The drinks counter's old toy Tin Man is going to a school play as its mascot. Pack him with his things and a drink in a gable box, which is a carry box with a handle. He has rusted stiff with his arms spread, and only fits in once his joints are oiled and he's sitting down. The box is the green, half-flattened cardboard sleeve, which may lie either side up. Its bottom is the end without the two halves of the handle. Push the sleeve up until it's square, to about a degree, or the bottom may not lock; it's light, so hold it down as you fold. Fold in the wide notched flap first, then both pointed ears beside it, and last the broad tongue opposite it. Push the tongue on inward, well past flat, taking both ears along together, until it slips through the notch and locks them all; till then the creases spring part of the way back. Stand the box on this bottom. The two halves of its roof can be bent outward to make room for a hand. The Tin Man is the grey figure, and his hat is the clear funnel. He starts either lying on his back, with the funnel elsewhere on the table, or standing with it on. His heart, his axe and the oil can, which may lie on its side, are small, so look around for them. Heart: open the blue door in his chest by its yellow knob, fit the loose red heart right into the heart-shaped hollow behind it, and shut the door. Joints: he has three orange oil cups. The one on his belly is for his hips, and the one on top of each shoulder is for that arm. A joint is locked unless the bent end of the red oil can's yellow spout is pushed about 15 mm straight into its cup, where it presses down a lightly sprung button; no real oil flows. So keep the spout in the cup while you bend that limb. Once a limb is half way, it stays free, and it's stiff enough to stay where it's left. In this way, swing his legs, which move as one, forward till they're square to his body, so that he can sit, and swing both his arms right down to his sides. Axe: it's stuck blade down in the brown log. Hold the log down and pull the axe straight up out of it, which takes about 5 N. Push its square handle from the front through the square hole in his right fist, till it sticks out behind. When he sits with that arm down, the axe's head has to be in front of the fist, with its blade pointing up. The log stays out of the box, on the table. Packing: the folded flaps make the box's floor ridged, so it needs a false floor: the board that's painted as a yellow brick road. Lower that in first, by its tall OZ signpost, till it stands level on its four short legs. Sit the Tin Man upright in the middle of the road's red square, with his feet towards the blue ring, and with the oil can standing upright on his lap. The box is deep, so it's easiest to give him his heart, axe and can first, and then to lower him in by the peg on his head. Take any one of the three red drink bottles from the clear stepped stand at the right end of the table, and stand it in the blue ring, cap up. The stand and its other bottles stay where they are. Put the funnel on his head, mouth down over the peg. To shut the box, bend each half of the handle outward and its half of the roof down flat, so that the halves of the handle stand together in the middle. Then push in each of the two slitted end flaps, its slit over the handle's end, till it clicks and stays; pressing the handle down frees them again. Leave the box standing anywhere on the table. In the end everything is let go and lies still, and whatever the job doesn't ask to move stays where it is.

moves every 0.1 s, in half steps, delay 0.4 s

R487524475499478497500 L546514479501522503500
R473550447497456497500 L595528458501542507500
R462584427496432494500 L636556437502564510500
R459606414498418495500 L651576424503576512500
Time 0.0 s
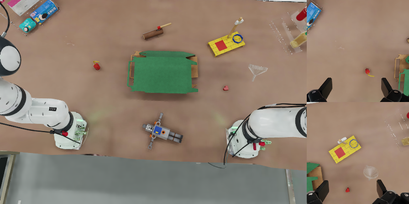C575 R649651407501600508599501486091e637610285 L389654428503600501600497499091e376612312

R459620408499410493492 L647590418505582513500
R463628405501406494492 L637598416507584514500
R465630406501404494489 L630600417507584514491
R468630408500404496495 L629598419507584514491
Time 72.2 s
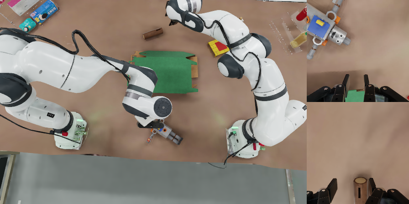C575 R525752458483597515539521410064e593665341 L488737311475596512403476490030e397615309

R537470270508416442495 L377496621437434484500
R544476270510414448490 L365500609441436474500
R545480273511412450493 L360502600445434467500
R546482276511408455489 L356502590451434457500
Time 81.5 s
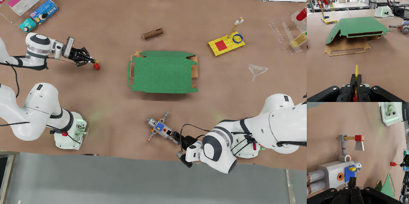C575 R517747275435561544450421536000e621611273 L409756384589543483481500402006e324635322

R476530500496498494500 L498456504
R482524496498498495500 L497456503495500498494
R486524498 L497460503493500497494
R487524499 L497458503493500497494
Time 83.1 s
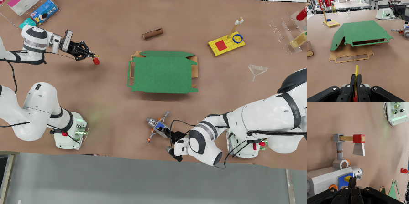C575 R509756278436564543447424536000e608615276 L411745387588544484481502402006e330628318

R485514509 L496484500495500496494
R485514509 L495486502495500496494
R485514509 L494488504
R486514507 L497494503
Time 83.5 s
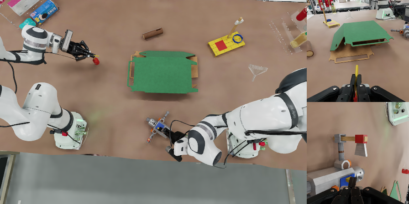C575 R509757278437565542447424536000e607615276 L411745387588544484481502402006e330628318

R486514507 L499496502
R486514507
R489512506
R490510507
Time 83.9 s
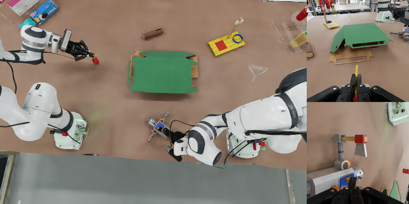C575 R509757279437565543447424536000e607615276 L410743387589542484482501402006e330628317

R491510505
R491510505
R491510505
R491510505
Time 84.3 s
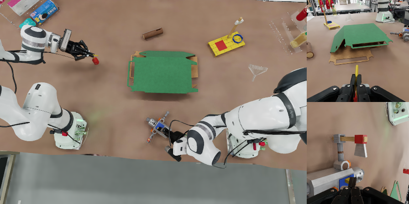C575 R508757279437565543447424537000e606616277 L411743387589542484482500402006e330628317

R491510505
R492510503
R495508502
R498508499
R503508499
R503508497
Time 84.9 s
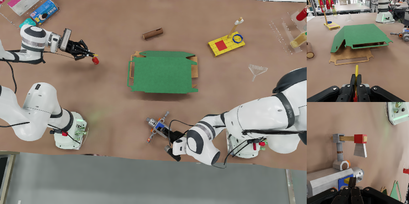C575 R507757279437564543447423536000e605616277 L410743387589542483482500402006e330628317

R505508498
R505508498
R505508498
R505508498
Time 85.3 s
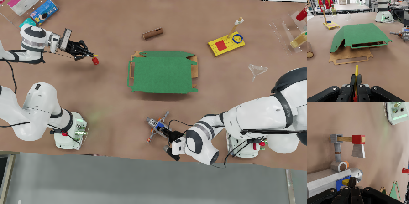C575 R507757280436564544448423536000e604616277 L410743387589542483481500402006e329628317

R505508498
R505508498
R505508498
R532486481 L547478481524508504494
R561466466 L595456463550518506494
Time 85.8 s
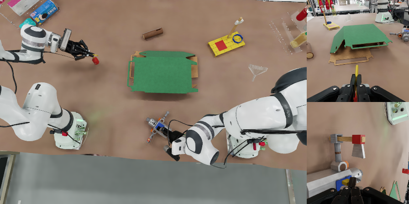C575 R507757280436564544448423536000e604616277 L411743387589542483481500402006e329628317

R597468444 L633442445570526511494
R626470431 L646450426578528517494e532456418
R638470429 L642466414580532522494e503480434
R641470437 L642468416582534518494
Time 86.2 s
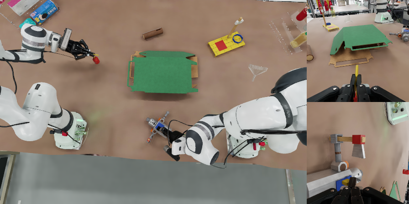C575 R508757279437564544447423537000e606615276 L416738387589541483478509403006e330627315

R638468445504500506500 L646466420580536511494
R635470450506502507500 L650466421581538509494e469530537
R620494461506502507500 L653484419579540508494e493528580
R602518471506502507500 L658500412578544510494
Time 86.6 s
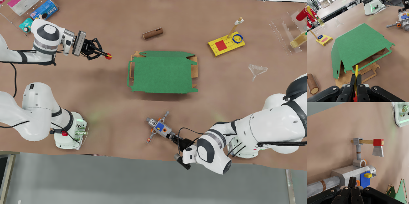C575 R525758266438567541444426538000e615613272 L440729377582555486459541419006e333622308

R563560490506502507500 L656518407575548513494
R533596505505502504500 L651538409575550518494
R512586507 L648554416575552522494e683468580
R505566502 L645564428577554525494e721456538
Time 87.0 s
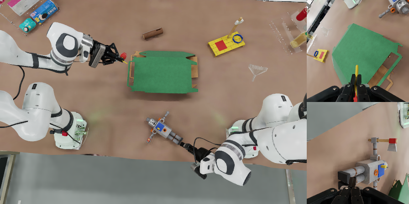C575 R543759256437566541445425537000e621612267 L465723366577564494442565451006e336623314

R499536497 L642560431576554527494
R494510499 L642554431578554527494
R492496503 L626542417581556529494
R493490506 L612530405584558528494e694448305
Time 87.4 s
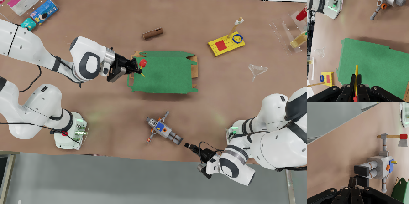C575 R548770257436564542447423536000e612614265 L489727348572570495430571491006e354622327

R494490508 L585512385586562527494e642454274
R494490508 L563494366581570524494e586464289
R494490508 L544480395566554520494e545472332
R494490508 L531470420555540513494e517478372
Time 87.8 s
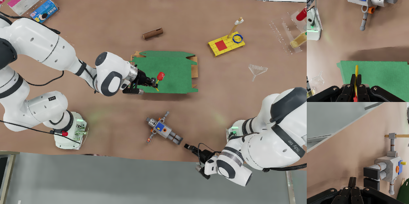C575 R548772256437565542446424536000e605617265 L508737330562579496426560530006e383618323

R494490508 L523462407555540515494e497482398
R497490507 L513462421549532513494
R498490504 L508468386556544518494e482486431
R500490500 L503484353561556525494e493492436
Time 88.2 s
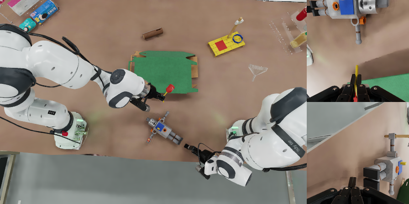C575 R547772256437565542446424536000e605617265 L515741316554584501432543559006e397615308

R499490497 L506494321568568530494e506496437
R499490497 L512530328558560523494
R499490497 L518562353542546514494
R501490498 L517560422521524507494
